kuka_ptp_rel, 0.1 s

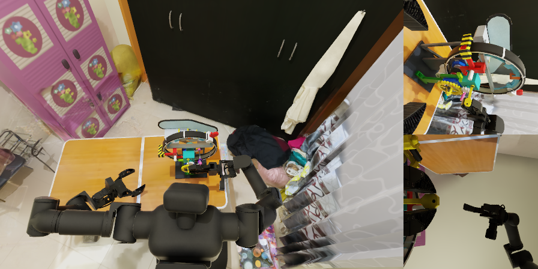R joints -29 -35 37 -78 68 -70 -22, 360 12 307, -4 100 0, 1 0 100, 25. L joints -10 104 -76 -116 53 -53 -8, 301 283 325, 62 -73 -28, -76 -65 0, 105. Camera -142 -42 1521, 52 -1 -85, 2 -100 2

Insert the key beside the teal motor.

R: PTP_REL {A1 -0.41, A2 0.26, A3 0.15, A4 0.56, A5 0.24, A6 -0.21, A7 -0.25}
R: GRIP(0.0)
L: GRIP(105.1)
